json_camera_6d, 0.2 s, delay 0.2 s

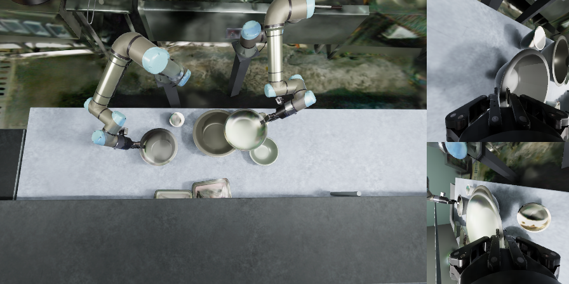R 306 -121 1492, -69 38 62, 64 -9 77, 11. L -443 32 1509, 47 18 87, 89 -10 -45, 22. Camera 1600, 4 -21 -98
{"right": {"position": [0.306, -0.121, 1.492], "rotation": [-0.351, -0.919, 0.178, 0.636, -0.095, 0.766], "gripper": 0.011}, "left": {"position": [-0.443, 0.032, 1.509], "rotation": [-0.008, -0.978, 0.210, 0.885, -0.105, -0.454], "gripper": 0.022}}

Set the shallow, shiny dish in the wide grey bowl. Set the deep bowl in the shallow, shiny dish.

{"right": {"position": [0.177, -0.117, 1.503], "rotation": [-0.351, -0.919, 0.180, 0.635, -0.092, 0.767], "gripper": 0.000}, "left": {"position": [-0.443, 0.032, 1.509], "rotation": [-0.008, -0.978, 0.210, 0.885, -0.105, -0.454], "gripper": 0.000}}
